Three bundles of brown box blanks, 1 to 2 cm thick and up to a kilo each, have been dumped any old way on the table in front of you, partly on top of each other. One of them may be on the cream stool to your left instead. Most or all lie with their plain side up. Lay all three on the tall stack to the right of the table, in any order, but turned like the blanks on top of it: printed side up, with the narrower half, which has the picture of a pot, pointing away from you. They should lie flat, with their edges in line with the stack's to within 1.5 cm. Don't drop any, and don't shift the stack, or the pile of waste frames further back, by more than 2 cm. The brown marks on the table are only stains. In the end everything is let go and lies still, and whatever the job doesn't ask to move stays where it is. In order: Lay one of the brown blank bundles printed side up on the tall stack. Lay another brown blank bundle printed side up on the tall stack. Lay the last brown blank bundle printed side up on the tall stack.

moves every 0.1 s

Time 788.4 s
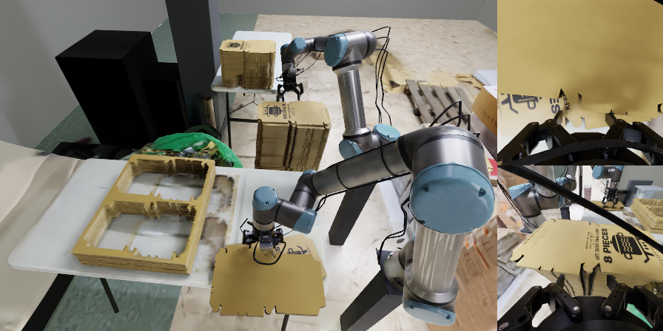C545 R558707574508570429401499489087 L508739370500600500400500496087

R500499478 L500499492
R500499484 L501496498
R500492496 L501485504
R500486507 L500475507
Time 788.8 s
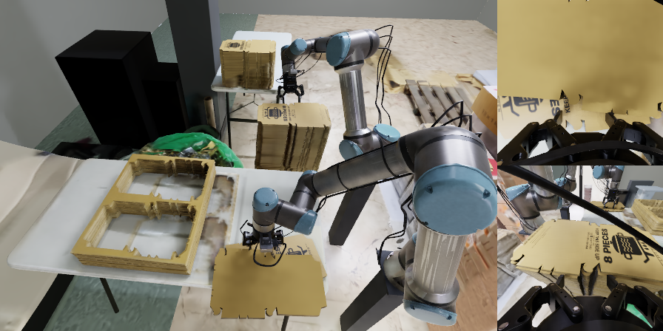C545 R558707570508570429401499488087 L508738369500600500400500496087

R500468514 L498460499501497494478
R501451520500500498500 L497448490502494489478
R499432512496503493500 L495443467505488479478
R497417503493506489500 L493441446507483470490
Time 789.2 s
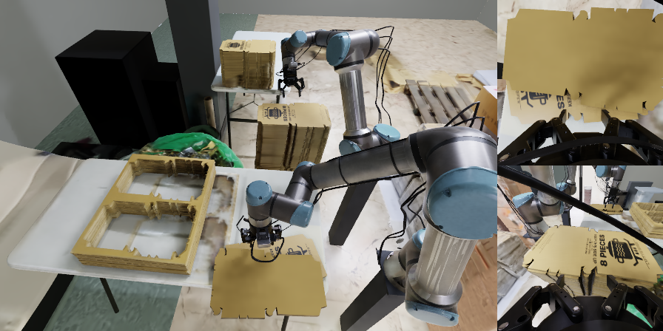C545 R558696573509570429401501489087 L507727367509600502401509492069

R494413482488510481500 L491446427512477462492
R490412463485513475500 L490452413516472457500
R486424440483514470500 L489462405520467455500
R484435422482514467500 L488470401523464455500
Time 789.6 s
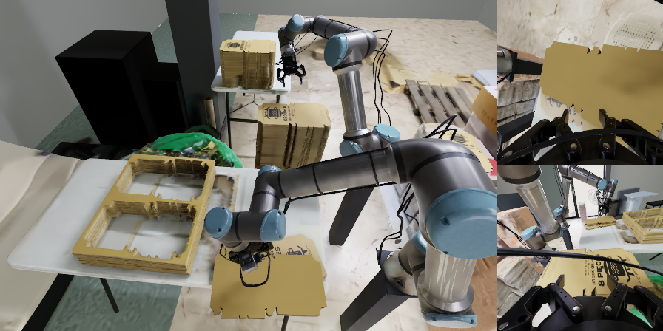C545 R555676566513559420402518498087 L504715348539590518413543474065

R483451408483512467500 L487481401526461457500
R483462399485511468500 L486489401528458459500
R484472399488509471500 L485500402530456462500
R485481402490507474500 L484508403530454464500
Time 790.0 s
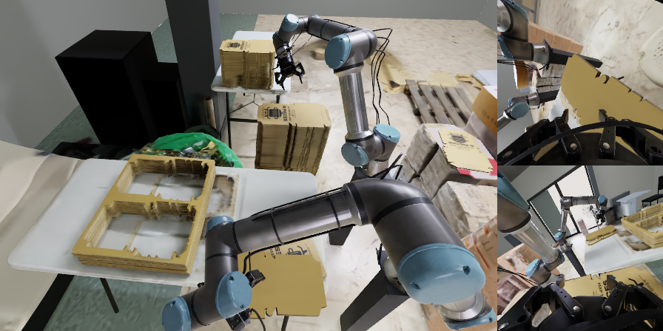C545 R551665543518543412410543503087 L501711325556565552445575464065

R488488418492505480500 L484516409529455468500
R491493434494504484500 L485521414527456472500
R494496456496502490500 L487521429522463478500
R497498473498501494500 L490519443518470483500
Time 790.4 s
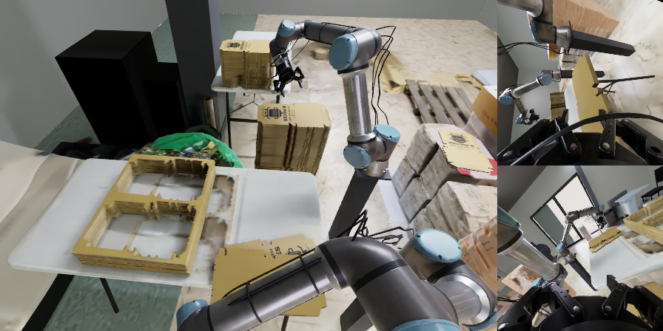C545 R548663526521535409417556503087 L497715305544538581479593469065

R499499486499501497500 L493515462512480489500
R499499493 L496510476507487493500
R500500497 L498507487504493496500
L499504493502496498500
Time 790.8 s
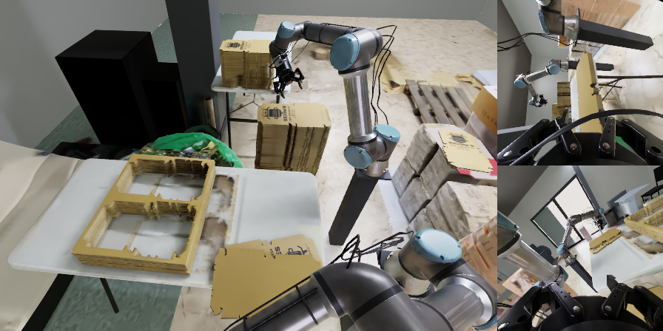C545 R548663524521534408418557503087 L496717298535528589489596474065

L500503497
L500503498
L500502499
hold
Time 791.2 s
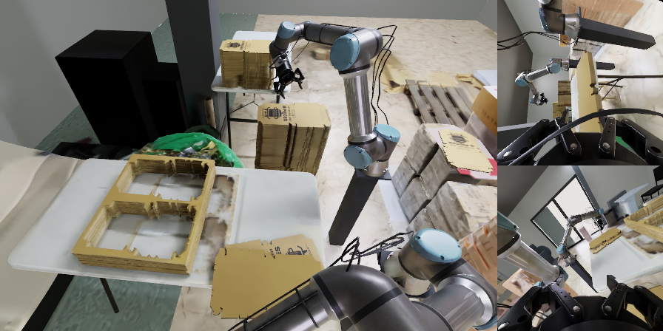C545 R548663524521534408418558503087 L495718297534527590490596474065

hold
hold
hold
hold
R496498492499500497474 L503505502503500499478
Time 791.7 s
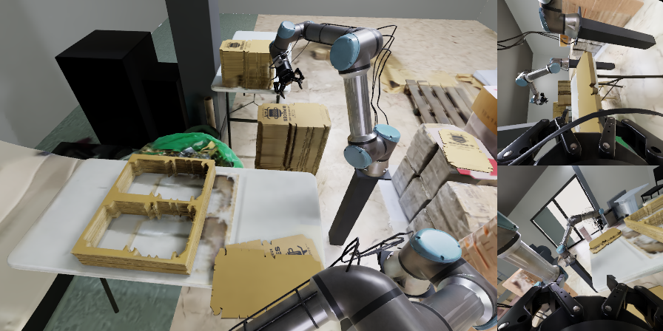C545 R548663524521535408418558503087 L496718297534527590490596475065

R492496485499501495474 L505510504505498498478
R484494466497502489474 L510523508512496496478
R476492449496504483490 L514534511517493494490
R468493428494505476481 L518541517520491493492
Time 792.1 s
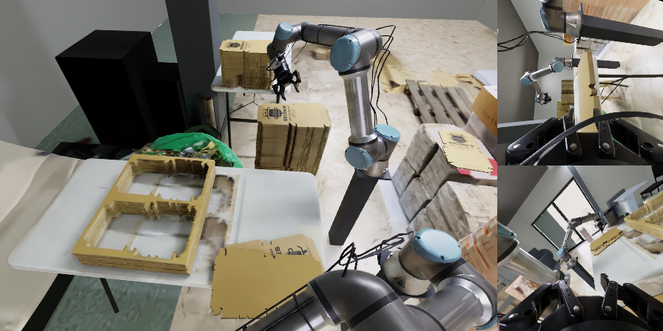C545 R545662517522531408423564503063 L497723298532519593493598482043

R462495411493506470500 L520544522522491493500
R460501399493507466500 L519537527518492495500
R460507392493507463500 L517530529513494496500
R463518390494506460500 L514520530508496497500
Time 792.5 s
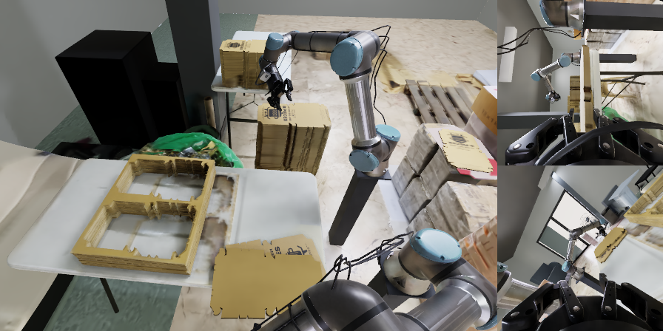C545 R535661494523520405442582503061 L502732304526503596499600497043

R466526389494505459500 L511513531504498498500
R471536390495504458500 L509507532
R475543392496503459500 L508502533
R482547398498502463500 L507499531
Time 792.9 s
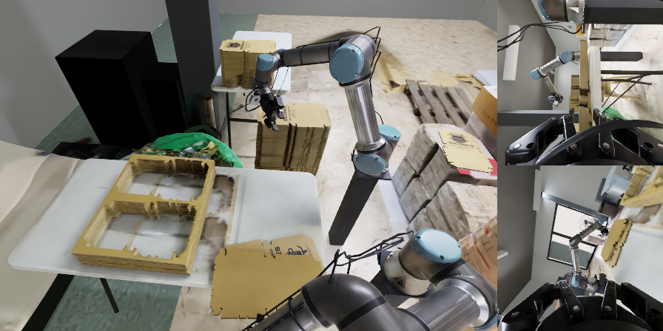C545 R527669468525507403473596500061 L504735312525500597500600500043

R488549403499502467500 L507499528
R495545417499501475500 L505498521500500501460
R500540429500501482500 L503498515500500501460
R503530446500500489500 L502498510500500501460
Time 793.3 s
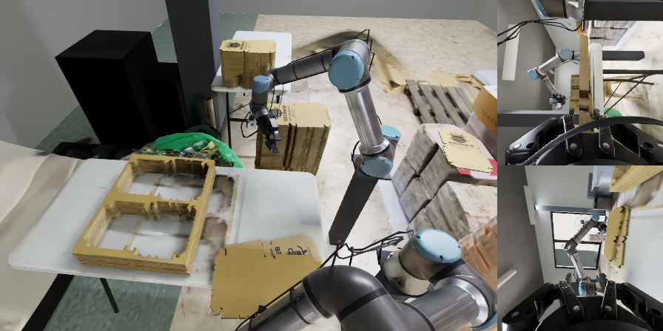C545 R525679447524501403495600500061 L506735317525500597500600500036

R505523460500500493500 L501498506
R504515474500500496500 L500497504500500500470
R503509485 L500495502500500500479
R501505492 L500488502500500500479
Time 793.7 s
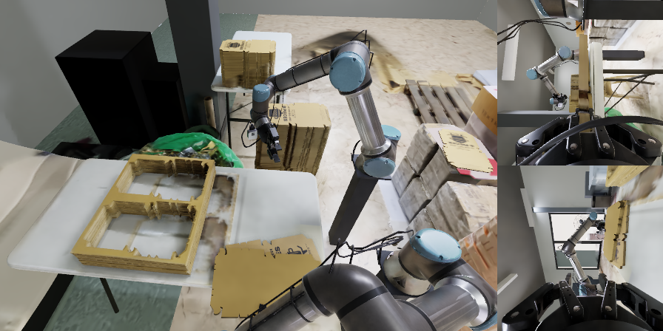C545 R526683440525500403499600500061 L506735318525500597500600500021

R501503496 L500481501500500500479
R500502498 L501467506
L503455511500501500490
L508442524500502500490
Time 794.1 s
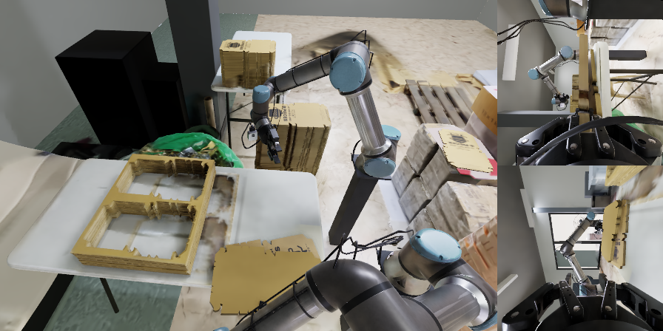C545 R526684439524500403500600500061 L506728319525500597500600500021

L512433536500503500490
L517428551500504500490
L521426563500505500490
L524428573500506500490
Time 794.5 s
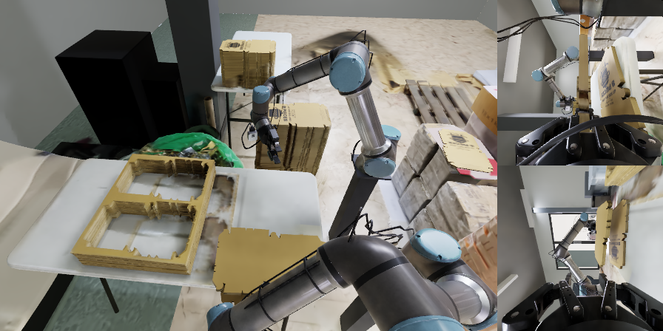C545 R526684439524500403500600500061 L510712330528500596500600500021

L527431580500506500490
L529436585500506500490
L530441589500506500490
L532447592500506500490
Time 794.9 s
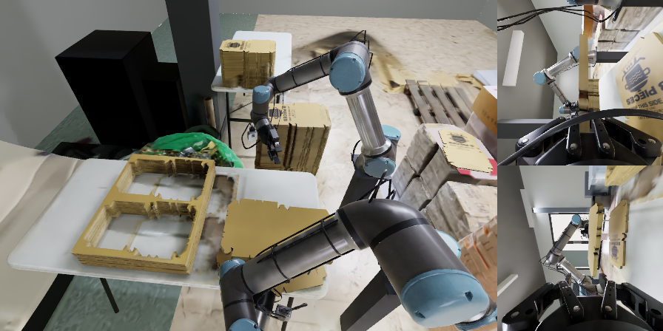C545 R526684439524500403500600500061 L516696350533500594500600500021

L533452595500506500490
L532459592500505500490
L531465588500505500490
L525473573500504500490
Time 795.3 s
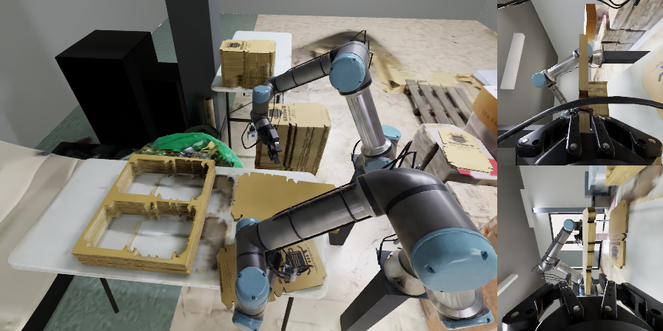C545 R526684439524500403500600500061 L523686372537500593500600500021

L521479559500503500490
L514486539
L509491524
L505495513
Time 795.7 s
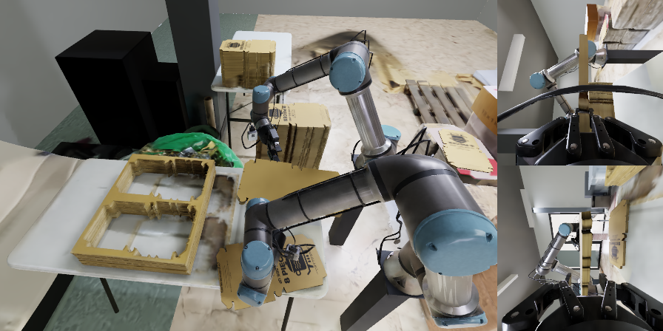C545 R526684439524500403500600500061 L527683384539500592500600500021

L503497506
L501498502
hold
L499500498
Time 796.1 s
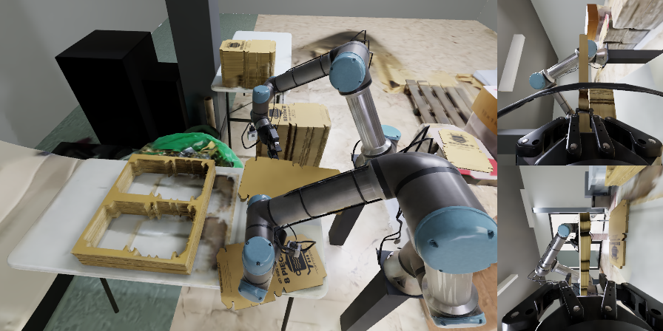C545 R526684439524500403500600500061 L528682385539500592500600500021

L499501498
L499501498
R501500496 L499501498
R503500491 L499501498
R505500482
R508500473
R510500465500499500484
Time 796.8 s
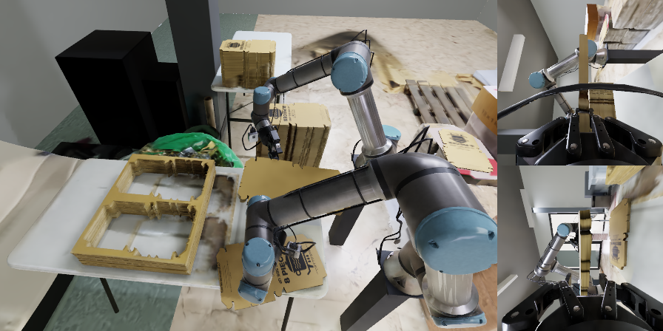C545 R527684435524500403500600500061 L528682384539500592500600500021

R511500460500499500484
R510500462500499500484
R509500465
R507500474500500500491
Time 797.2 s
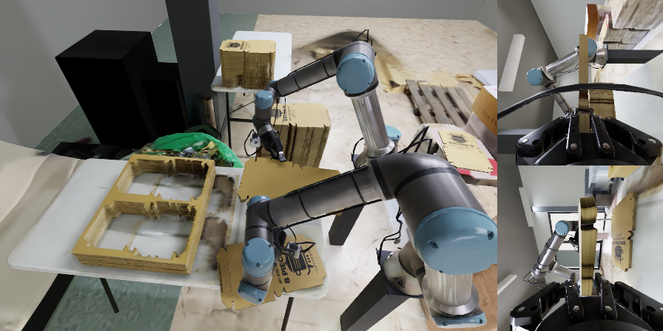C545 R529684427525500403500600500045 L528682384539500592500600500021

R505500481
R504500488500500500460
R502500493500500500460
R502500496500500500460
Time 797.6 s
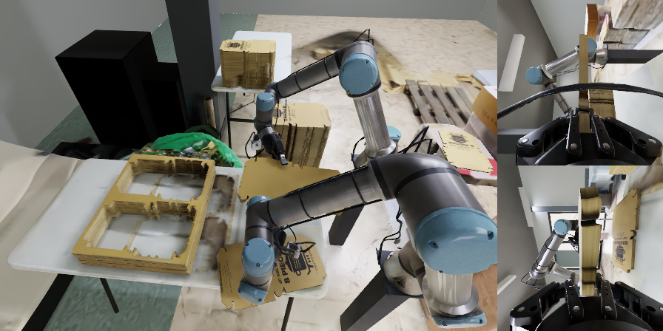C545 R530684423525500403500600500041 L528682384539500592500600500021

R501500498
R501500499500500501463
R501500499500500500476
R500500499500500500479
